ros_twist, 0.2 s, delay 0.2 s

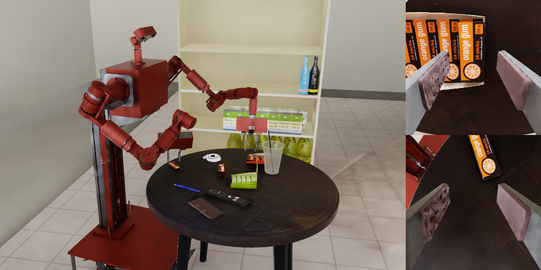R 188 -30 86, -25 37 -90, 85 52 -3, 48. L 514 251 80, 2 -14 -99, -99 -15 1, 47. Camera 946 -1676 871, -32 88 -34, 94 34 0

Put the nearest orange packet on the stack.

right_twist: {linear: {x: -0.032, y: 0.126, z: -0.041}, angular: {x: 0.12, y: 0.00, z: 0.44}}
right_gripper: {position: 0.046}
left_twist: {linear: {x: 0.000, y: 0.000, z: 0.000}, angular: {x: 0.00, y: 0.00, z: 0.00}}
left_gripper: {position: 0.047}
